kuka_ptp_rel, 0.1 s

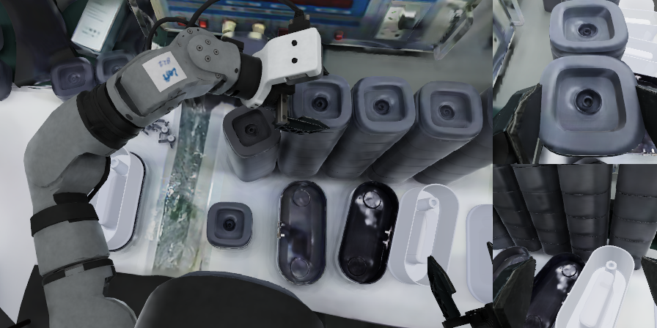R joints 16 -15 -70 -40 23 48 80, 166 -273 178, 88 39 -28, 39 -92 -6, 80. L joints -93 48 -51 6 -66 50 -38, 323 -48 254, 13 -86 -50, -99 -16 0, 69. Camera 105 10 708, 25 4 -97, 18 -98 0

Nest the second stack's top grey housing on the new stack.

L: PTP_REL {A1 -1.64, A2 -0.11, A3 0.24, A4 0.81, A5 -0.32, A6 1.50, A7 -0.65}
L: GRIP(60.1)
